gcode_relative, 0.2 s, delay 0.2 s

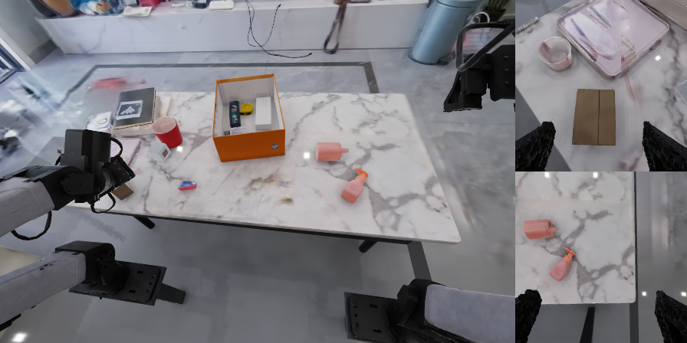R 279 -360 307, 46 -2 -89, -2 -100 1, 94. L 225 404 87, 47 53 -71, 76 -65 1, 73. Camera -41 -76 552, 56 15 -81, 14 -99 -8

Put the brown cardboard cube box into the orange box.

T2 G91 G1 X3.7 Y9.0 Z-8.4 A-2.5 B2.1 C-0.2 S74.3
